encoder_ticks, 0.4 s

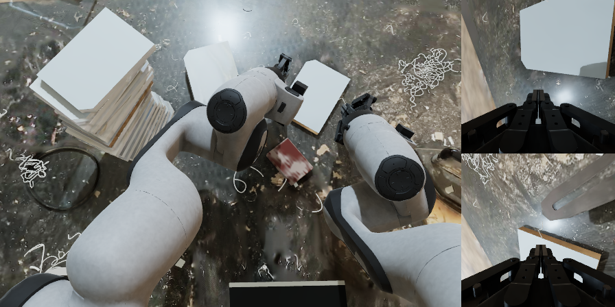R joints 28 39 -24 -118 -11 192 97, 712 -236 87, 62 -7 -78, -69 42 -59, 1. L joints -16 63 -14 -72 4 176 57, 799 -84 89, 56 -40 -73, -62 38 -68, 1. Camera 433 36 831, 22 0 -97, 1 -100 0
2364,2497,1776,703,1918,4237,3153,1,1871,2765,1887,1232,2089,4047,2691,1

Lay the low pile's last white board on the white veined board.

2344,2593,1792,758,1932,4278,3163,0,1851,2870,1892,1336,2093,4050,2695,0
